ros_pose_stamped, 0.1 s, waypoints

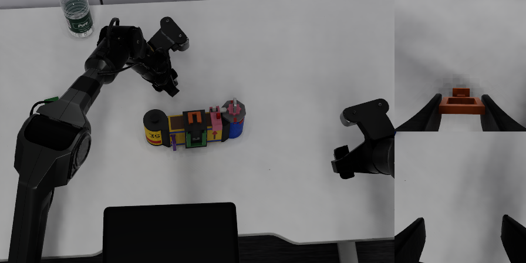R 232 -292 177, 46 11 -88, 25 -97 1, 68. L 481 48 55, 20 -33 -92, -84 -54 1, 33. Camera -193 17 1144, 45 -2 -89, -5 -100 0
right_pose: {position: {x: 0.2319, y: -0.2920, z: 0.1766}, orientation: {x: -0.963, y: -0.122, z: -0.240, w: 0.026}}
right_gripper: {position: 0.0680}
left_pose: {position: {x: 0.4810, y: 0.0483, z: 0.0550}, orientation: {x: 0.861, y: -0.469, z: 0.172, w: 0.098}}
left_gripper: {position: 0.0333}

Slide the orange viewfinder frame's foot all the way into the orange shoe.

right_pose: {position: {x: 0.2319, y: -0.2921, z: 0.1769}, orientation: {x: -0.963, y: -0.122, z: -0.238, w: 0.025}}
right_gripper: {position: 0.0691}
left_pose: {position: {x: 0.4785, y: 0.0504, z: 0.0628}, orientation: {x: 0.858, y: -0.474, z: 0.175, w: 0.095}}
left_gripper: {position: 0.0215}
